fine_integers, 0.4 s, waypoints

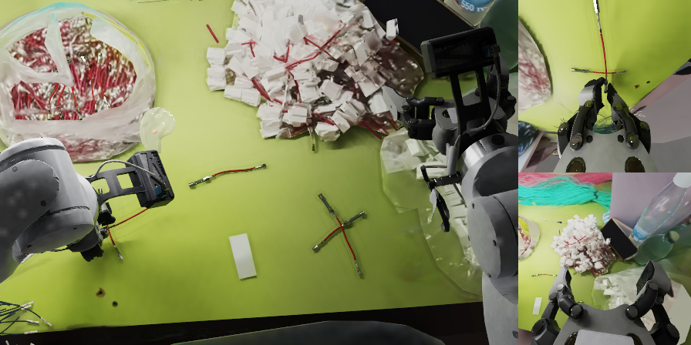R 463 -245 195, 83 11 -54, 14 -99 1, 121. L 349 194 36, 0 1 -100, -96 -29 0, 4. Camera 191 -8 1007, 22 -2 -98, -11 -99 0
46293,-24455,19523,-27046,-1911,-14732,12060,34950,19401,3597,-25173,18726,135,369

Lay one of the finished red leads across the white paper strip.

46293,-24455,19523,-27046,-1911,-14732,12060,30777,7595,3527,-23732,20556,-55,0
